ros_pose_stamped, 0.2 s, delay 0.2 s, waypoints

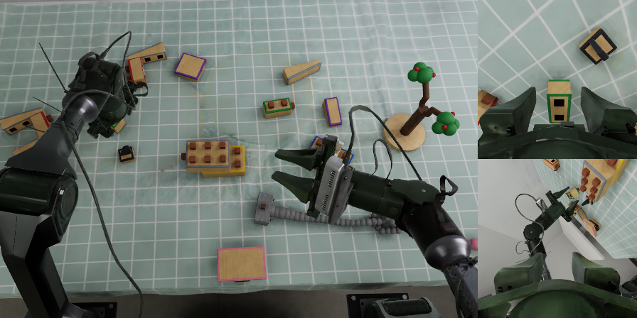R 245 -90 229, 42 88 -22, -64 12 -76, 35. L 437 252 47, 12 15 -98, -83 56 -2, 58. Camera 3 -12 856, 38 -1 -93, -3 -100 0
right_pose: {position: {x: 0.2448, y: -0.0903, z: 0.2295}, orientation: {x: -0.660, y: 0.415, z: 0.076, w: 0.622}}
right_gripper: {position: 0.0354}
left_pose: {position: {x: 0.4375, y: 0.2523, z: 0.0465}, orientation: {x: -0.469, y: 0.878, z: 0.039, w: 0.090}}
left_gripper: {position: 0.0581}

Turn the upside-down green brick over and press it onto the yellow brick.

right_pose: {position: {x: 0.2430, y: -0.0886, z: 0.2281}, orientation: {x: -0.662, y: 0.413, z: 0.081, w: 0.620}}
right_gripper: {position: 0.0364}
left_pose: {position: {x: 0.4365, y: 0.2533, z: 0.0325}, orientation: {x: -0.472, y: 0.876, z: 0.042, w: 0.085}}
left_gripper: {position: 0.0575}
